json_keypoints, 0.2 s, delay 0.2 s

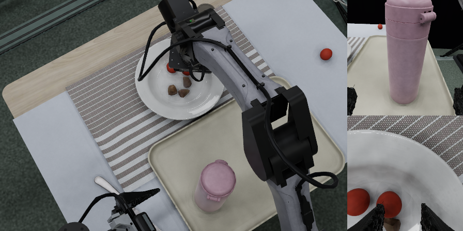R 495 -293 55, 21 -19 -96, -61 -79 3, 37. L 224 -57 130, 1 -99 -17, -100 -1 2, 94. Camera 116 -6 956, 30 -19 -93, -52 -85 0
{"right": {"points": [470.8, -270.0, 170.3, 512.6, -270.5, 54.3, 478.2, -315.6, 55.9]}, "left": {"points": [223.1, 61.7, 150.0, 167.0, -57.1, 131.0, 280.5, -56.1, 128.9]}}

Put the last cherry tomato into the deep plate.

{"right": {"points": [435.4, -336.2, 199.6, 478.2, -331.2, 84.2, 448.4, -379.3, 84.9]}, "left": {"points": [223.3, 61.7, 150.0, 167.0, -57.0, 131.1, 280.5, -56.2, 128.8]}}
